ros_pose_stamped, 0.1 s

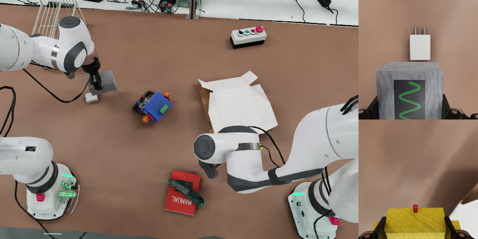R 138 -203 134, 27 -42 -87, 85 53 1, 73. L 423 400 129, 0 0 -100, 93 36 0, 73. Camera -200 1 1110, 43 3 -90, 8 -100 1
right_pose: {position: {x: 0.1380, y: -0.2032, z: 0.1338}, orientation: {x: 0.469, y: 0.844, z: -0.123, w: 0.228}}
right_gripper: {position: 0.0726}
left_pose: {position: {x: 0.4228, y: 0.4002, z: 0.1294}, orientation: {x: -0.565, y: -0.825, z: -0.001, w: 0.002}}
left_gripper: {position: 0.0731}

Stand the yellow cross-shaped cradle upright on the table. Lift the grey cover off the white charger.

right_pose: {position: {x: 0.1405, y: -0.2015, z: 0.1407}, orientation: {x: 0.470, y: 0.844, z: -0.126, w: 0.228}}
right_gripper: {position: 0.0328}
left_pose: {position: {x: 0.4260, y: 0.3926, z: 0.1317}, orientation: {x: -0.565, y: -0.825, z: -0.003, w: 0.003}}
left_gripper: {position: 0.0332}
